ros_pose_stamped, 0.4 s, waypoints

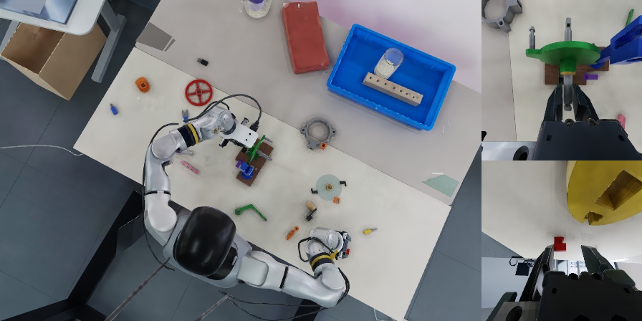R 164 -383 23, 8 -60 -80, 99 16 -2, 42. L 327 40 80, -5 -48 -88, -99 13 -2, 12. Camera 49 -72 1468, 16 7 -98, 40 -91 0
right_pose: {position: {x: 0.1641, y: -0.3835, z: 0.0226}, orientation: {x: 0.612, y: 0.723, z: -0.213, w: 0.238}}
right_gripper: {position: 0.0417}
left_pose: {position: {x: 0.3270, y: 0.0402, z: 0.0802}, orientation: {x: 0.639, y: -0.728, z: 0.169, w: 0.180}}
left_gripper: {position: 0.0121}

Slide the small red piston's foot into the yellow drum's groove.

right_pose: {position: {x: 0.1738, y: -0.3825, z: 0.0286}, orientation: {x: 0.613, y: 0.722, z: -0.214, w: 0.238}}
right_gripper: {position: 0.0421}
left_pose: {position: {x: 0.3272, y: 0.0402, z: 0.0801}, orientation: {x: 0.639, y: -0.728, z: 0.169, w: 0.180}}
left_gripper: {position: 0.0000}
